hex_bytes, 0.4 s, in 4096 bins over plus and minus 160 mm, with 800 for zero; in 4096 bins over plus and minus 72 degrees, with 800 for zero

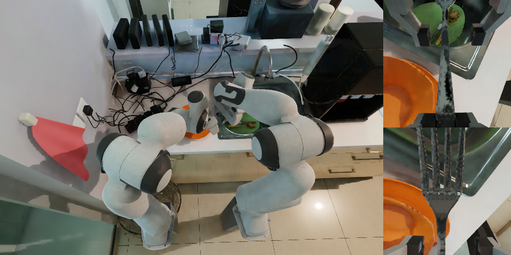R 138 952 610, -37 90 -23, 49 -2 -87, 45. L 62 946 574, 22 97 13, 50 0 -87, 15. Camera 1095, -2 87 50, 100 2 0

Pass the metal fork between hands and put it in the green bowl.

8007FA7F68008008006DB8048027FE800800800FFF
